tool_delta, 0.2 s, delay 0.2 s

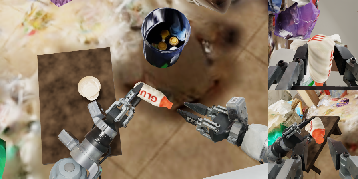R 122 843 210, -79 37 49, 61 46 64, 33. L 19 891 276, 63 -15 76, -23 -97 0, 35. Camera 1175, 0 96 29, 100 0 0

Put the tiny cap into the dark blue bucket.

R489501511501505501499 L500498497499501490465
